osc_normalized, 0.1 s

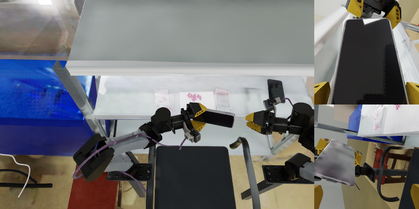R 152 -141 158, 29 91 -29, 18 -35 -92, 93. L 165 41 169, 23 -97 1, -25 -7 -97, 78. Camera -257 191 993, 50 4 -86, 2 -100 -3

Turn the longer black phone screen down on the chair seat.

[-0.016, 0.033, 0.000, 0.031, 0.029, 0.023, -1.00, -0.041, -0.007, 0.006, 0.008, -0.034, -0.038, 0.21]
